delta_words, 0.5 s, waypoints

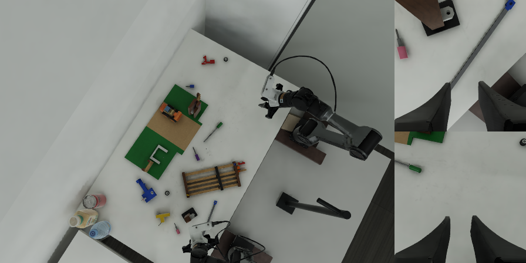R 275 1281 336, -43 88 18, 38 0 93, 23. L 20 1353 -214, 6 98 18, 96 -11 24, 31. Camera 1440, 0 99 17, 100 0 0

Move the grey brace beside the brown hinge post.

R right 0 tipaway 0 close 1 L left 2 up 6 tipnear 3 ccw 24 tipright 3 open 1
